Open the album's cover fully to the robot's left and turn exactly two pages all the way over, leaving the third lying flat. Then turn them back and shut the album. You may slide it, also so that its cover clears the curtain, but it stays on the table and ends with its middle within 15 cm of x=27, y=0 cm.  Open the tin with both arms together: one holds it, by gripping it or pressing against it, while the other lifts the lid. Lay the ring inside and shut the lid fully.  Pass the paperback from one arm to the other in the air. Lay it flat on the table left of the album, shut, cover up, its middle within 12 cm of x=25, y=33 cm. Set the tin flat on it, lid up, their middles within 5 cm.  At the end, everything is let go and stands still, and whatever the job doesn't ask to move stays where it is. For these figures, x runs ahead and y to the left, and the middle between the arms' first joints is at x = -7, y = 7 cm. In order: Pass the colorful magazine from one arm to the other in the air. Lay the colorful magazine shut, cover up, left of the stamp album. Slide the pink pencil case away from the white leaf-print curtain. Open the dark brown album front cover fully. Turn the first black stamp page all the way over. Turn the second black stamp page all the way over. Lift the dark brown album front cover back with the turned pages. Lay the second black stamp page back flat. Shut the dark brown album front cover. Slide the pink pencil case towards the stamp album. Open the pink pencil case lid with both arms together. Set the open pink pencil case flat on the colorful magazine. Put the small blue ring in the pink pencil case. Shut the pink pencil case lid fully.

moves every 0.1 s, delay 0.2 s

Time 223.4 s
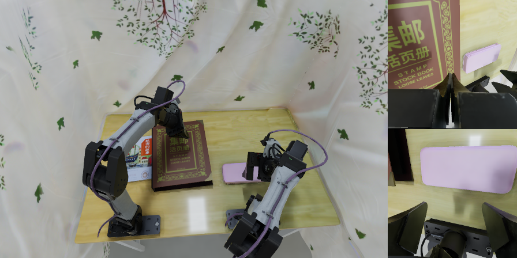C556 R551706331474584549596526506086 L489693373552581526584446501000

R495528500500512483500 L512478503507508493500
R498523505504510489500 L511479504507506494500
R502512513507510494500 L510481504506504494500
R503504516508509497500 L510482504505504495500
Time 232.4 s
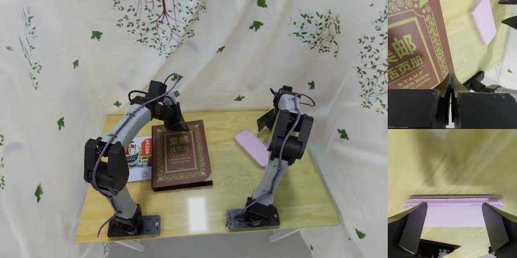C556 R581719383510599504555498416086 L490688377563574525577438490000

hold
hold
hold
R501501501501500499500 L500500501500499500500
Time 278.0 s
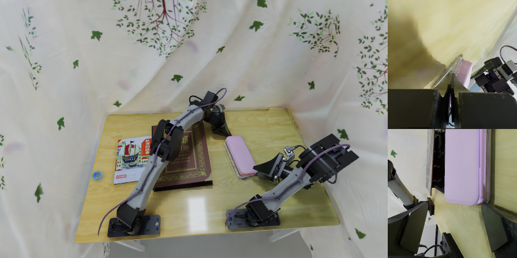C556 R560715342423525558537593509082 L541727391575565490566425503000

R499503496 L500499506503499500500
R499503496 L501499504
R500503496 L501498503
R500502497 L501498503
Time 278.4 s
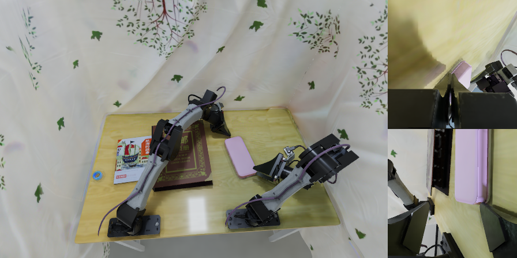C556 R560715342422525558536593509079 L540727393574567493567426502000

R500502498 L501498502
hold
hold
hold
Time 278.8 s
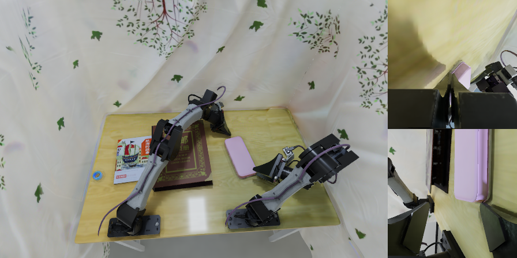C556 R559716341421526556537593509079 L540726394574567494567426501000

hold
R500500500
R500500499
R502500497
R503500494501500498500
R505501493502499493500
R505502492504498488500
R505503494507497480500
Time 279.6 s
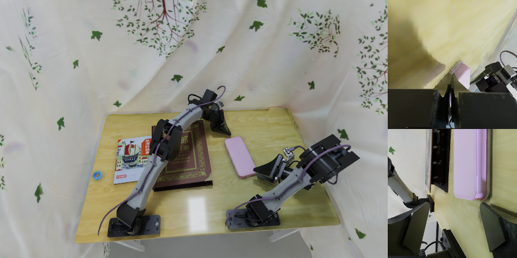C556 R560716340422527556537592508079 L540726394574567494567425500000

R504505494508497474500
R502507496508498471500
R501509497508498469500 L501500500
R499511499508499469500 L501502500501500500500
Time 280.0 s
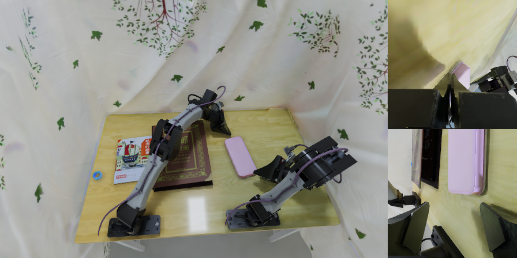C556 R561716338427539556554583514079 L540726395574567494567425500000

R498511500508500469500 L501505499
R498512501509501470500 L500510496
R500513501509502470500 L500513493
R501513502509502470500 L499514490
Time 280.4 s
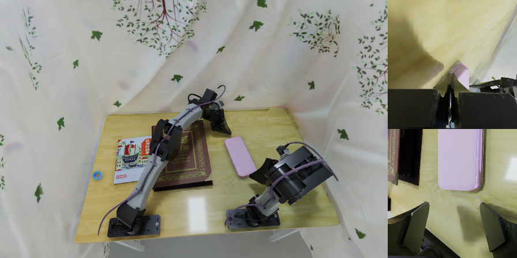C556 R559718336441556558577560520079 L541726395575566495566425499000

R502513502509502469500 L500509490
R503512503510502470500 L502502492500500500500
R504511504511502471500 L501500493
R506509507510502477500 L499501494
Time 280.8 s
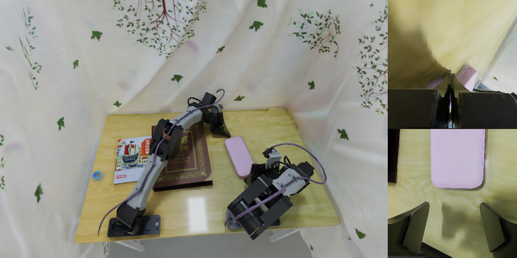C556 R556721334460567563592531525079 L540730394575565494566424500000

R507505510509502481500 L499501494499499503500
R509502513507502488500 L499501494499499503500
R509500515507502491500 L498500494499499503500
R509500517506502494500 L498501494499499503500
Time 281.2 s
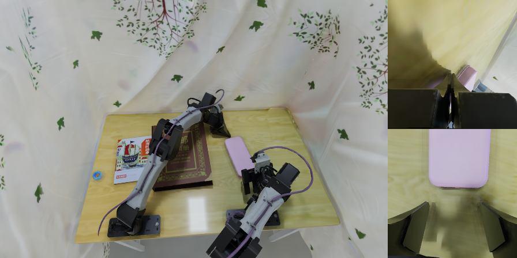C556 R554724333475570567596507528079 L540730394576564494565424500000

R507500519507501495500 L498501494499499503500
R506499518507500495500 L499501495499499503500
R505499516506500496500 L500500497
R506498515506500496500 L500500497
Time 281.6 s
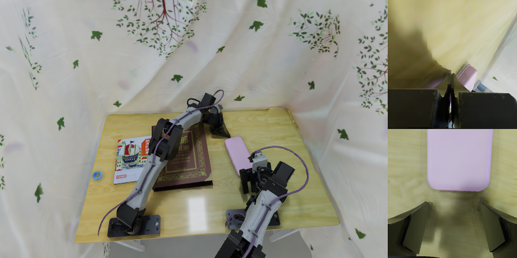C556 R553726335477571567596505527079 L540730393576565495565424501000

R507497514506500496500 L500501497
R507497513506500496500 L500500497
R507497512506500496500 L500500498
R506496512506500496500
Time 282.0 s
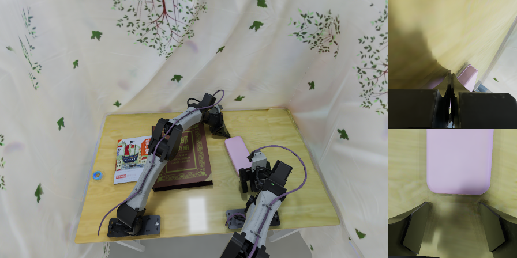C556 R553726335477571567596505527079 L540730393575566495566425501000

R506497512506499497500
R506496511506499497500
R505496509505500497500
R504496507505499498500
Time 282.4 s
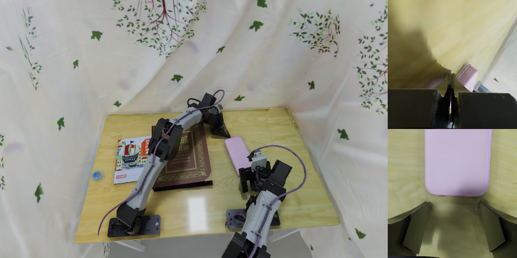C556 R554726336478570567596504527079 L540730393575566496566425501000

R503496505504499498500
R501497503
R499498502
R499498501
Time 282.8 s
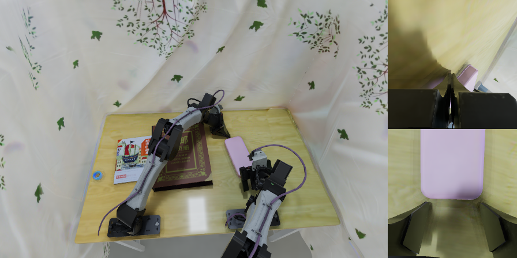C556 R555726338480569570596501527079 L540730393575566496566425501000

hold
hold
hold
R499500499500500501500
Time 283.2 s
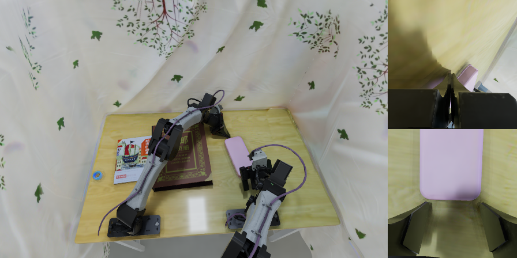C556 R555726338480568570596500527079 L540730393575566496566425501000

R499500499499501501500
R499501498499502501500 L501500499
R498501498499503501500
R497501498499503501500 L501500498
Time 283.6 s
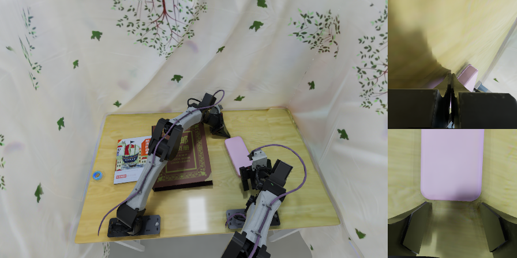C556 R555725339480568571596500528079 L540730393575566495566425501000

R496502498498504502500 L502500497
R497504497496504502500 L502500496
R499505498496504501500 L502500496
R501505498496504500500 L500500498
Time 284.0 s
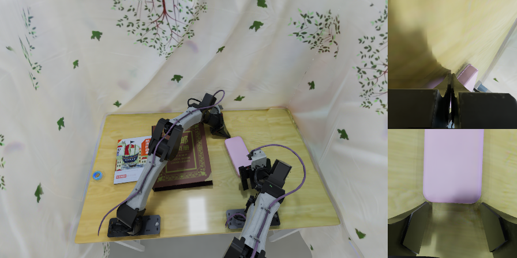C556 R554724339480565573596498528079 L540730393575566495567425501000

R502505498496504500500 L500500499
R503504499497504499500
R504504499497504499500
R504503499498504499500 L500500503
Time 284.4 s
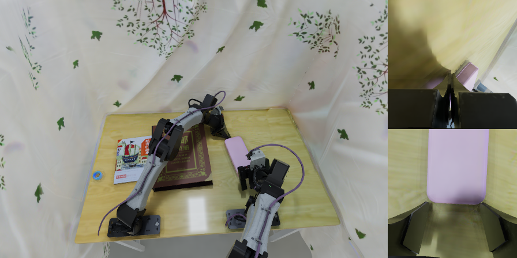C556 R553724339478566572596501529079 L540730391574567494567426502000

R504503499498504499500 L500500503
R504503499498503499500 L500500503
R504502500499503499500 L500500503
R503501500 L500500503
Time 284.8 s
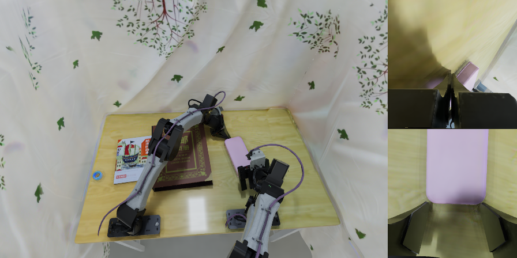C556 R553725339479567571596501527079 L540730390574567494567426502000

R502501500 L500500503
L500500503
L500501503
L500500503
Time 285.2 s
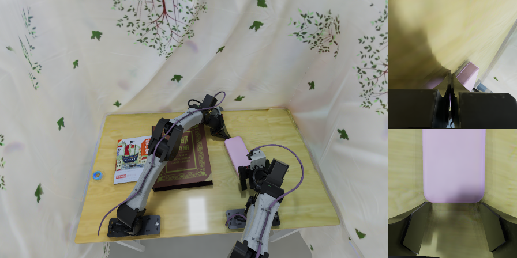C556 R554726339481568571597501525079 L540730390574567494567426502000

L500500503
L500500503
L500500503
R500500501 L501500503
L501500501
R500499502 L501500500
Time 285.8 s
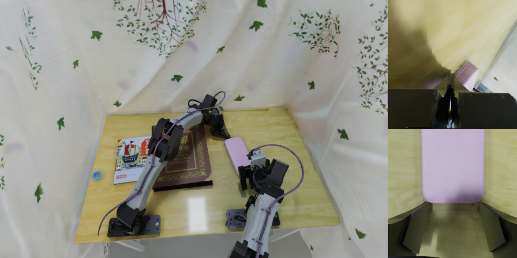C556 R554725339482568571597500525079 L540730391574567494567426502000

L502500498
R499500502 L502500496
R499501502 L502500494
R499501502 L502500492
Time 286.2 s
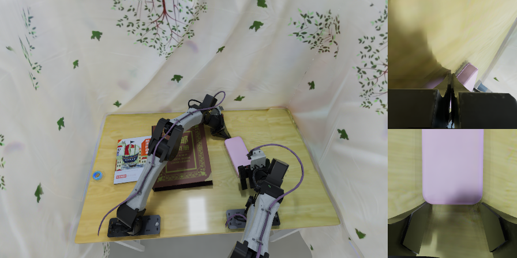C556 R554725339482567572597499525079 L541730391575566495566425501000

R499501501 L502500490
L503500488
R500502500 L503501487498500502500
R500502500 L503501487497500502500
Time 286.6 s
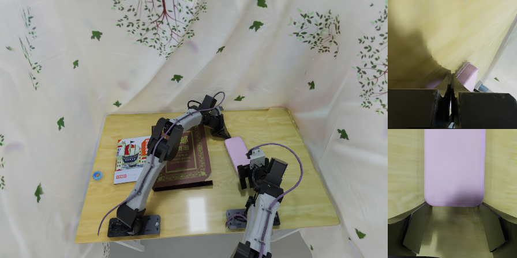C556 R553725340481567572596500526079 L541730391576565496565424500000

L503501487496501503500
L503501487496501503500
L503501487496501503500
L503501487496501503500
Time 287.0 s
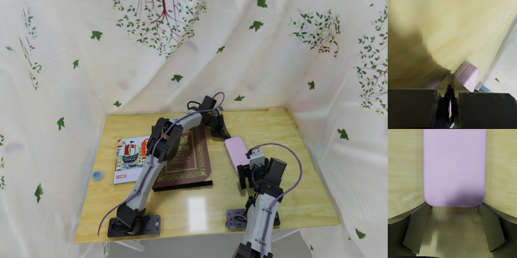C556 R553725340481567571597500525079 L541730391576565498565424499000

L503501488496501503500
L503501488496501502500
L503500489496501501500
L502500489496501501500
